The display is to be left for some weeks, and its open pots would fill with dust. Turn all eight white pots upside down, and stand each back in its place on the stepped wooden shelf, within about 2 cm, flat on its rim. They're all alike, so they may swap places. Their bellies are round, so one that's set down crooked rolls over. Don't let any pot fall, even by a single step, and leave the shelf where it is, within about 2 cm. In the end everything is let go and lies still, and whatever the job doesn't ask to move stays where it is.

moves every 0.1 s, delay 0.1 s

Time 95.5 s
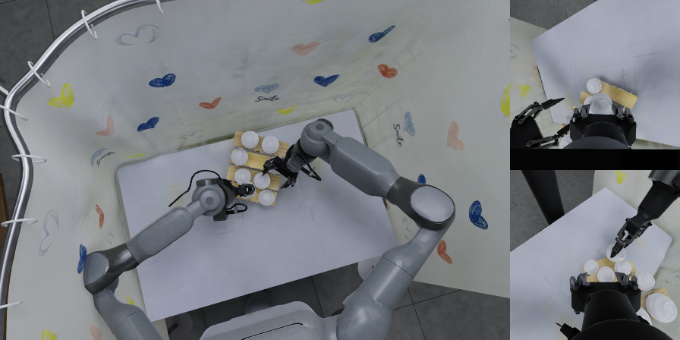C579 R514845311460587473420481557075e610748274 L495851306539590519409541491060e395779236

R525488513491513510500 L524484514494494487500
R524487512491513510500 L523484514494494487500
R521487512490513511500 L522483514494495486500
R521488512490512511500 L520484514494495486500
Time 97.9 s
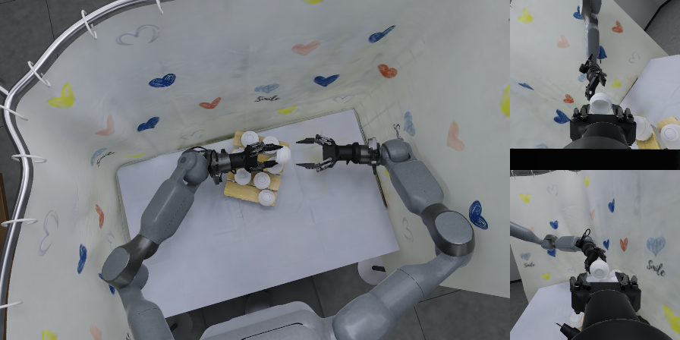C579 R533821331400507503504511599075e626762256 L523823331596522519494579438060e409797238

R500502498497502503500 L502499501498499496500
R500502498
L501498501
L501498500
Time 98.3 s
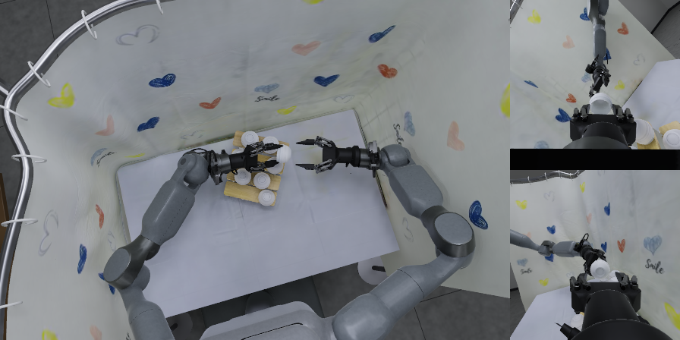C579 R533821331400503506506514599075e627762256 L523823331596518520499577436060e410798237

L501498500
hold
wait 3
R490500500
R480501501
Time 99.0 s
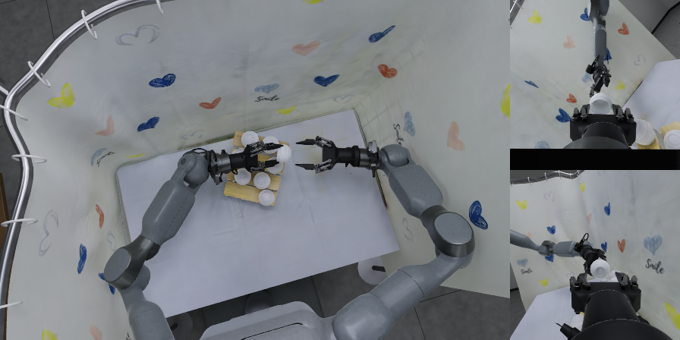C579 R532822331400504506507514599075e626763256 L523823331596518520499577437060e410798237

R472500499
R471499500
R478499499500500500495
R485499499500500500495
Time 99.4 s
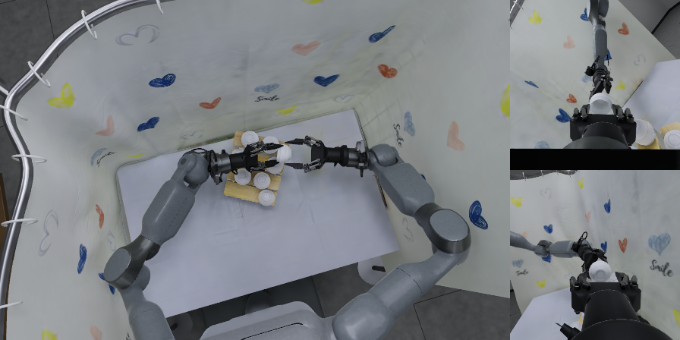C579 R523822332400504507507515599075e625763258 L523823331596517520499577437060e410798237

R493499499500499500493
R497499500500499500495
R499499501501500500483
R500499501501500500485
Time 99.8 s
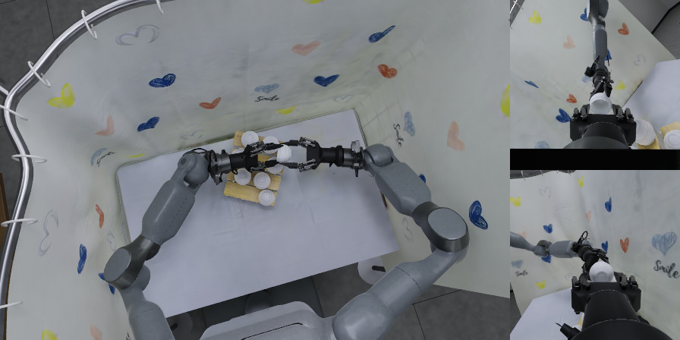C579 R520822331400504506506515599066e624763259 L523823331596517520499577437060e410798237

R500499501501500500490
R500499501500500499493e502503496
R500499501500500499493e502504496 L500500500500500500517
R501499500500501501493 L500500499500500500517
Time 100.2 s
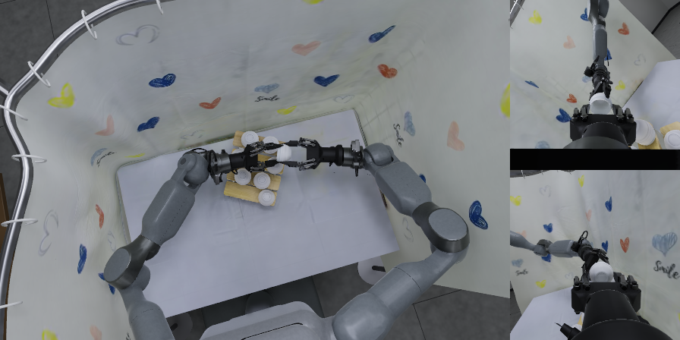C579 R520822331400504506506514599061e624764259 L523822331596517520499577437062e410798237

R503501499501500500490 L496500498500500501512
R505503498 L490499498501500502500
R507502498504495495490 L482496497504499506500
R508504497507491491490 L479492496507500510500
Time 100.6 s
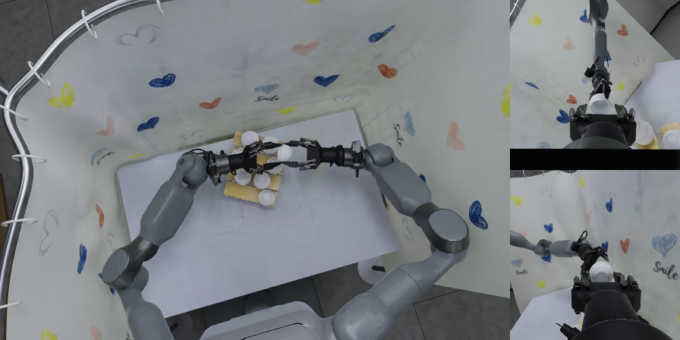C579 R521823330400505504505513599061e624764258 L521822330596519520498578438076e408797236

R505501500510490491490 L482484494509501512500
R502502497511489490490 L484481492509500513500
R497506494511489490490 L490478490509500513500
R494506494511489490490 L496476490509501513500e488486498
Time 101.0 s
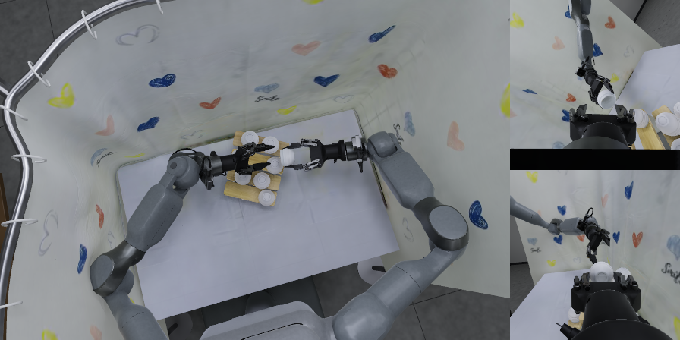C579 R523826328403520491490500600061e623762261 L514816328592533523484583447076e400791234

R489509491511488490490 L502471489510502513500e492485502
R486510490511488491490 L502467491510501512500
R484511489511489490490 L501465491510500513500
R484512488511489490490 L501465490510500513500
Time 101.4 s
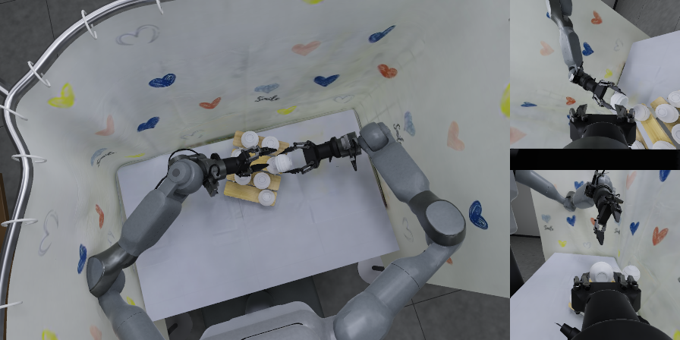C579 R520831323410537479473487595061e620760264 L515805324584546527467585459076e396784235

R483510488511488491490 L501465489510501513500
R483512488511488490490 L500467490510501513500
R481512489511488490490 L499467491510500513500
R480511489511488491490 L499468491510500513500
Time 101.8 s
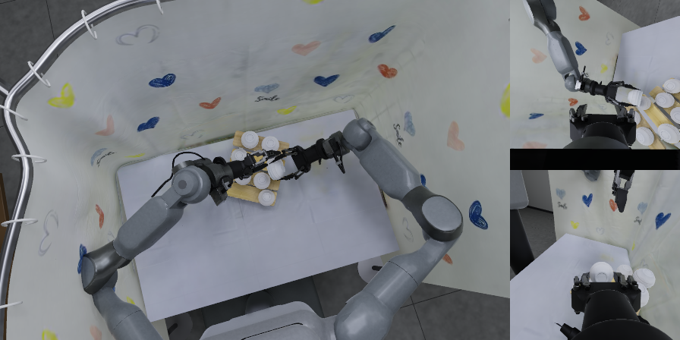C579 R514838318421554472454479586061e617757268 L515792320575557534451582471076e394774238

R478512488511488490490 L499467490510501513500e503477510
R477513488511489490490 L497468490510501513500e504477509
R475512488511488491490e485500513 L495466492510501512500
R475513488511488490490 L493466493510501512500
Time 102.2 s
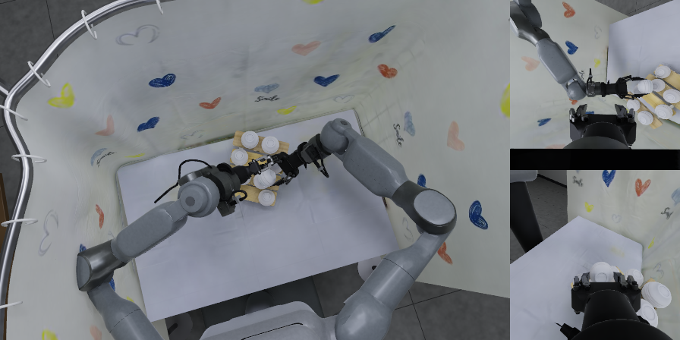C579 R507845313436570469437475574061e612755273 L513780316563565542435574482076e395763241

R471513488511488491490 L492467493510500513500
R469513487511487491490 L491467493510500513500
R469514488511488490490 L490467493510501513500
R468514488511488491490 L488468494510500513500
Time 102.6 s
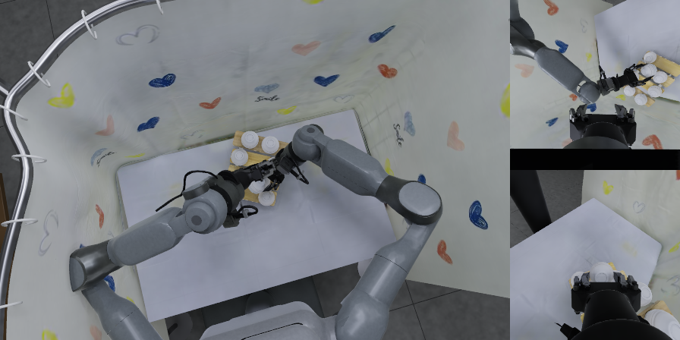C579 R498852308453584471422476558061e603754279 L510767312551570550422562492076e396750244

R467514488511487491490 L488468493510500512500
R468514488511487491490 L488468493510501512500e498455491
R469513490511487491490 L488470494510501513500e498450487
R473514492510488491490 L486473496510500513500
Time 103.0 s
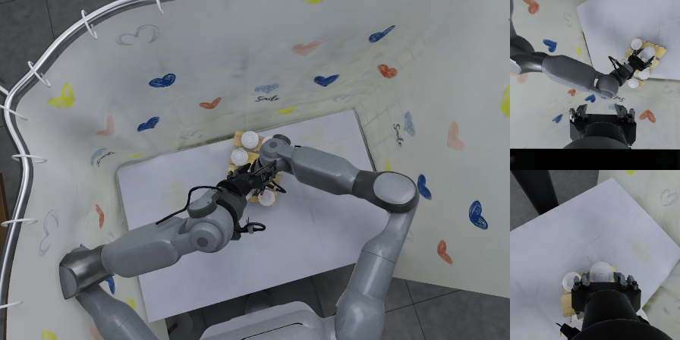C579 R489859304471593478410482540061e589752286 L505755309539570559412548501076e396736242

R480508495506493495490 L491485497506499508500
R484508499506494496490 L494488498505499507500e500470488
R488511504508493494490 L494489498506500508500e500465485
R485511500507492495490 L492486499507500508500
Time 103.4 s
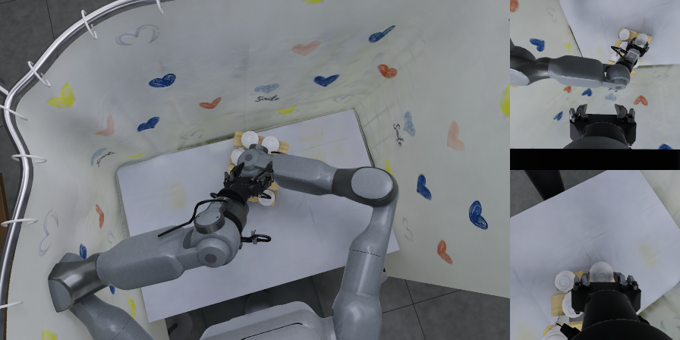C579 R484865302484598485405488527061e577751290 L502748308530569566407536505076e397723239

R487505500504496498490 L493493500504499505500
R491504502504497497490 L496495499503499505500e501478488
R493506504505495496490 L497495499504500506500e503473486
R490505502505495497490 L497493500505500505500
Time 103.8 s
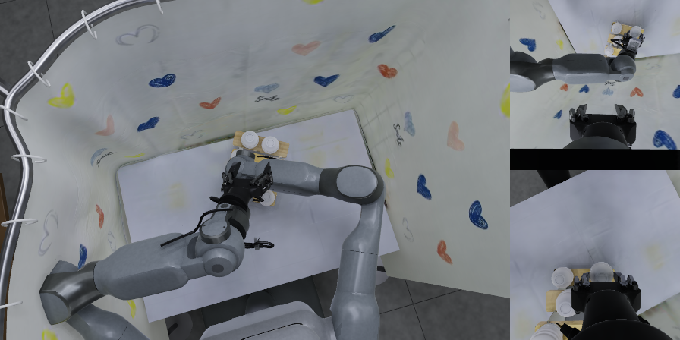C579 R482868303492599491402494519061e569751292 L501745307524567570404527507076e397714234

R490504502505496498490 L496496500504500505500
R491503502505496498490 L497496499503500505500e504482490
R492503502505496497490 L498496499504500505500e505477487
R493504503505495497490 L498495500505500505500
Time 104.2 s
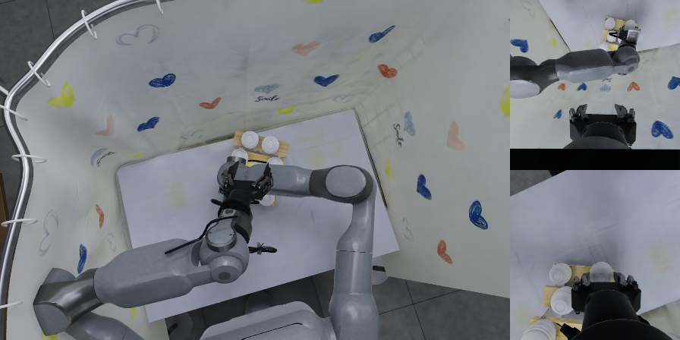C579 R481871303498600496401499512061e563750293 L500744307520565574402520509076e399708231

R492502502503497499490 L499498500503500504500
R493499500
R493498500 L498499501e501493495
R493498500 L498498501e501493495
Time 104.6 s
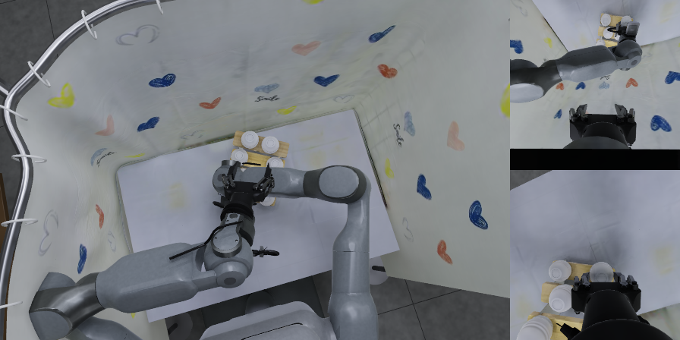C579 R481872304501600500400501509061e559750293 L500743307518563576402516510076e400704229

R493498500 L498498501
R493498500
R495500499
R498501499
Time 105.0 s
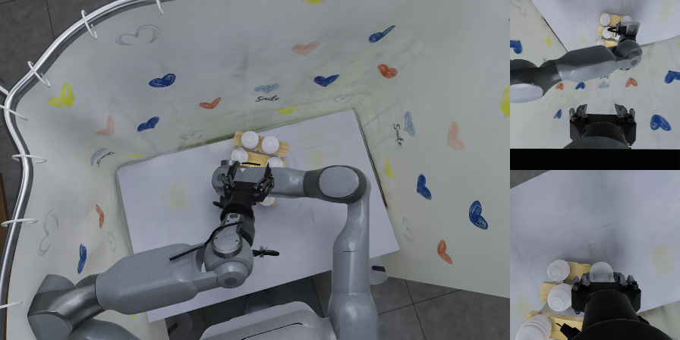C579 R480871304500600500400500509061e559750293 L499743307517563576402515510076e400703228

hold
hold
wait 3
R500505503
R500510506
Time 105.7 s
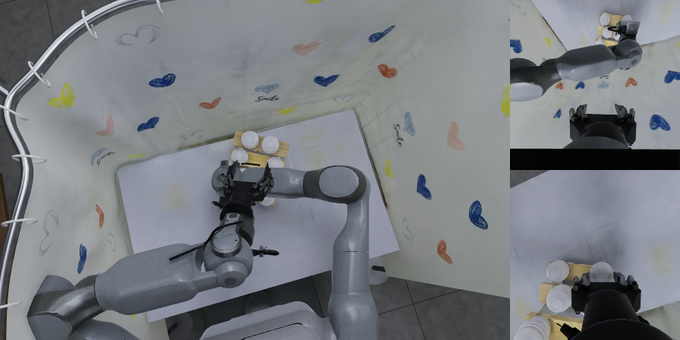C579 R479872304500600500400500509061e559751293 L499743307517563576402515510076e400703228

R501512506
R501508503
R500506502
R500506503
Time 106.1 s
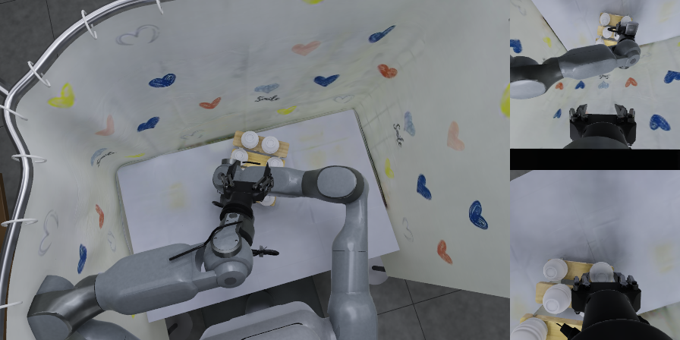C579 R479875306500600500400500509061e559753293 L499743307517563576402515510076e400703228

R500507502
R500507502
R500505501
R501505502
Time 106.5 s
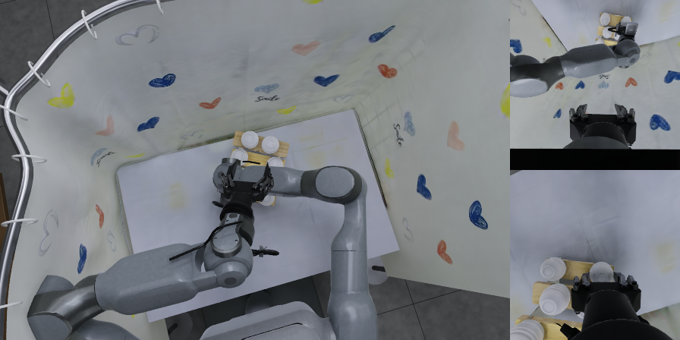C579 R479877307500600500400500509061e558754293 L499743307517563576402516510076e400703228

R500505502
R500503501
Re502505500
Re502504500
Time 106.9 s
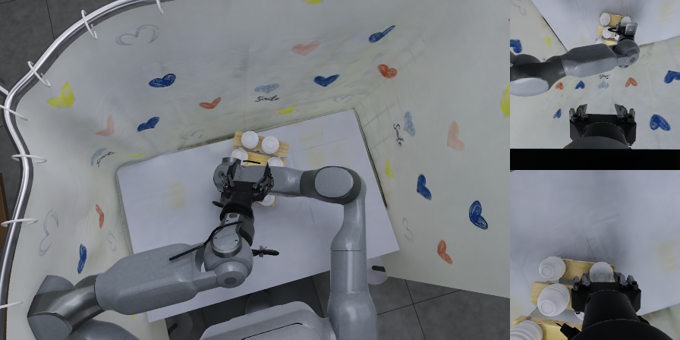C579 R479879308500600500400500509061e558755293 L499743307517563576402516510076e400703228

hold
hold
hold
hold
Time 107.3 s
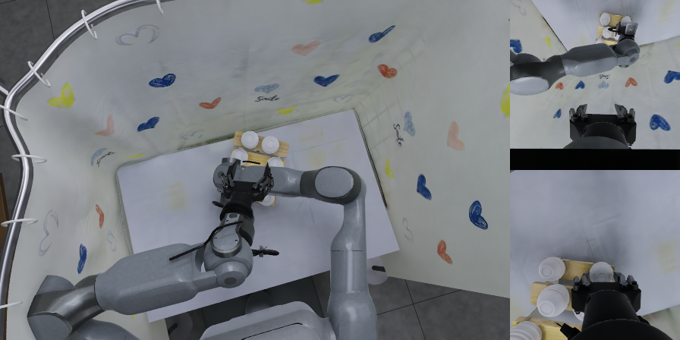C579 R479879308500600500400500509061e558756293 L499743307517563576402516510076e400703228

R500500501500500500514
R500500500500500500510
R501500500500500500507
R501501499
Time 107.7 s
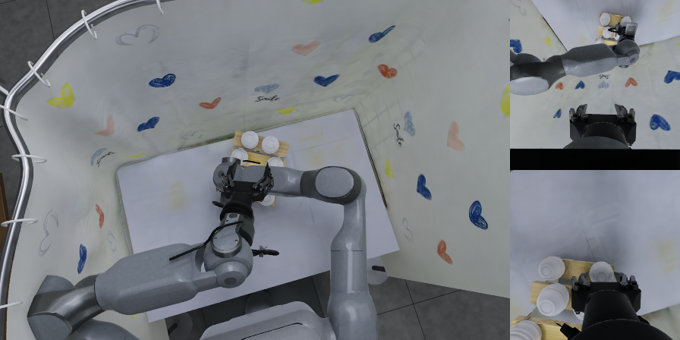C579 R479879308500600500400500509070e558756293 L499743307517563576402516510076e400703228

R500495496
R499490494
R498478491
R498470489
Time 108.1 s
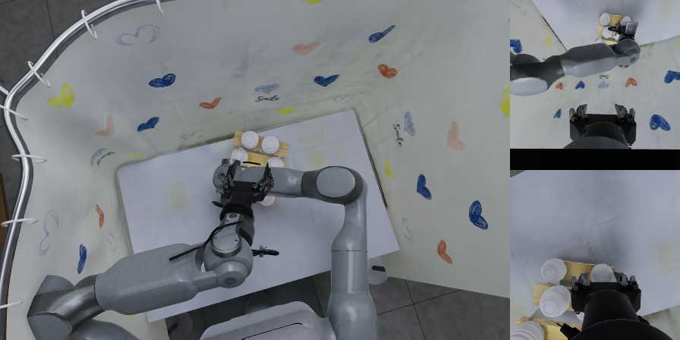C579 R480876306500600499400501509070e559755293 L499743307517563576402516510076e400703228

R497465487
R497464486
R497471489
R497478493
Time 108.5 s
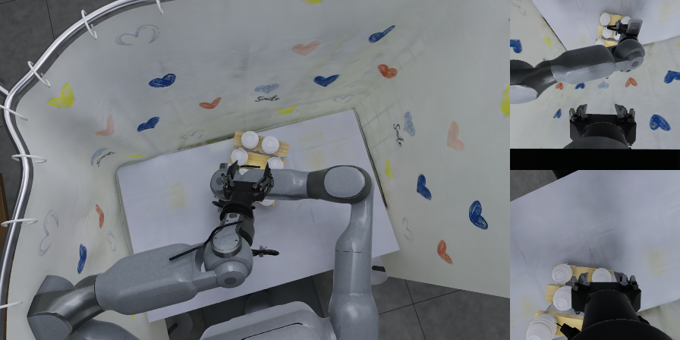C579 R479864300500600499400500509070e562748293 L499743307517563576402516510076e400703228

R500488497
R499495500
hold
hold
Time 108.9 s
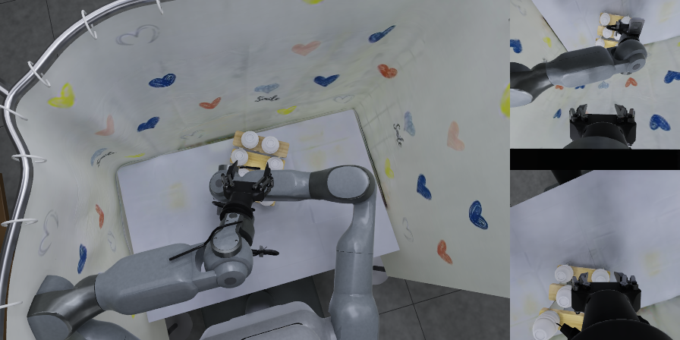C579 R479860298500600500400500509070e563746292 L499743307517563576402516510076e400703228

hold
hold
hold
hold
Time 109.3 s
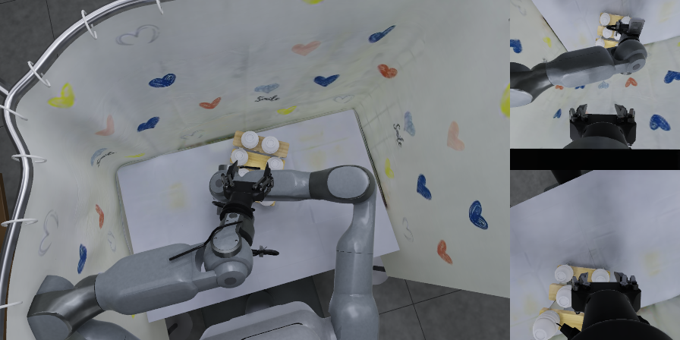C579 R479860298500600500400500509070e563746292 L499743307517563576402516510076e400703228

hold
hold
hold
hold
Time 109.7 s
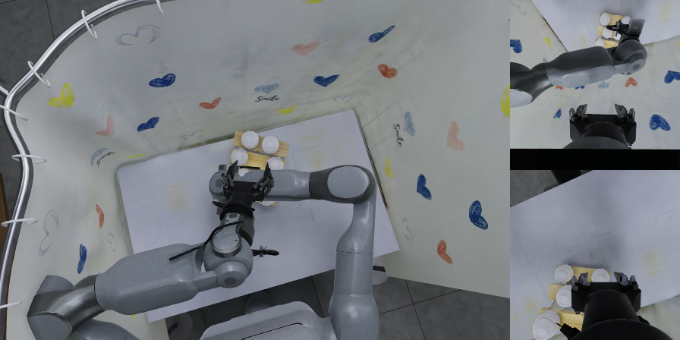C579 R479860298500600500400500509070e563746292 L499743307517563576402516510076e400703228

hold
hold
hold
hold
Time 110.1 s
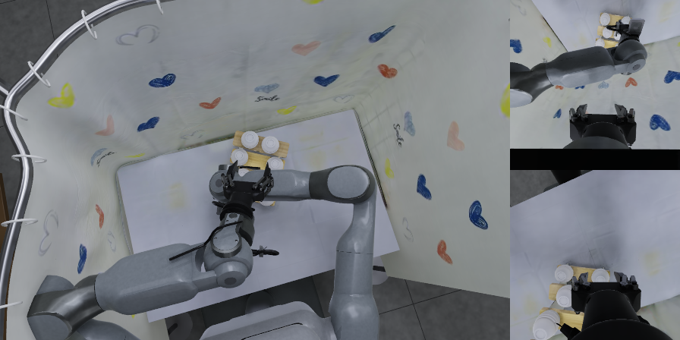C579 R479860298500600500400500509070e563746292 L499743307517563576402516510076e400703228

done
